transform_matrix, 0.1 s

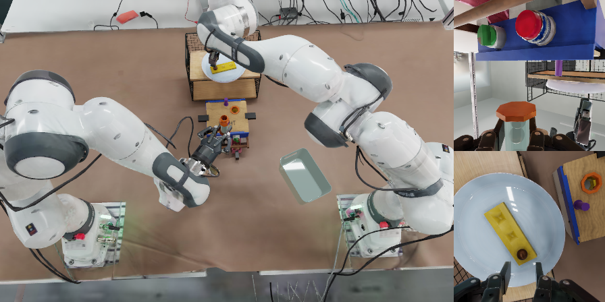R 571 45 228, 3 15 -99, -96 27 1, 32. L 299 12 182, 82 -57 0, 57 82 -1, 27. Camera -185 17 1055, 40 -1 -91, -4 -100 -1
right matrix: -0.266 -0.964 0.029 0.571 -0.952 0.267 0.150 0.045 -0.152 0.012 -0.988 0.228; gripper: 0.032
left matrix: -0.003 0.568 0.823 0.299 -0.004 0.823 -0.568 0.012 -1.000 -0.005 0.000 0.182; gripper: 0.027

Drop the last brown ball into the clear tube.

right matrix: -0.272 -0.961 0.047 0.576 -0.947 0.276 0.164 0.044 -0.171 0.000 -0.985 0.228
left matrix: -0.003 0.568 0.823 0.299 -0.005 0.823 -0.568 0.012 -1.000 -0.006 0.000 0.182; gripper: 0.000
